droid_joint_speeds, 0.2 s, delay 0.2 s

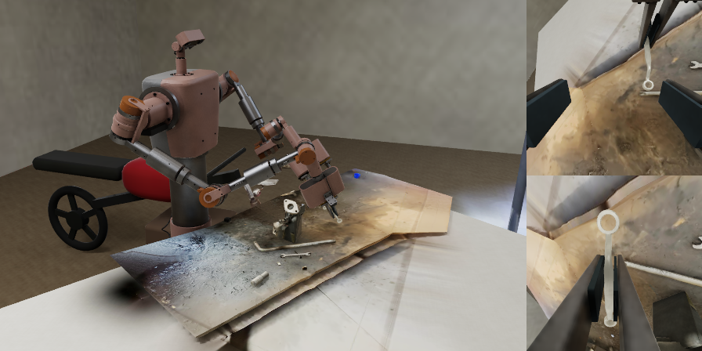R joints 153 -92 -107 -57 26 95 71, 646 -130 155, 32 28 -91, -70 -57 -42, 8. L joints -127 -104 153 -89 6 85 -8, 594 -33 225, 68 -27 -68, -68 -57 -45, 78. Camera 941 -1679 865, -32 88 -34, 94 34 0

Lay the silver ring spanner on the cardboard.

[0.10, -0.17, -0.03, -0.28, -0.09, 0.22, 0.26, 1.00, 0.00, 0.00, 0.00, 0.00, 0.00, 0.00, 0.00, 0.00]
